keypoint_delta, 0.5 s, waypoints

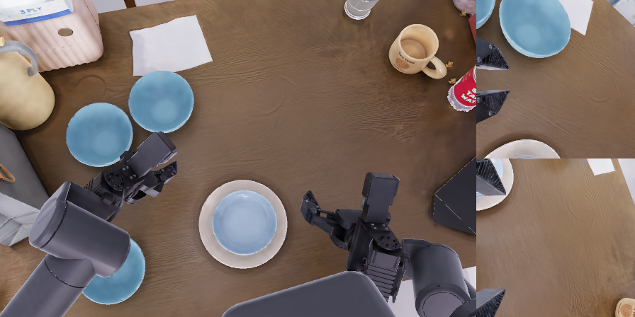R 192 979 166, -12 79 60, 98 19 -5, 108. L -147 997 239, 31 84 45, 65 16 -74, 28. Camera 1114, 0 97 24, 100 0 0

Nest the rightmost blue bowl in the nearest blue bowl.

R501500500502500500493499501 L520499577493500507499500500
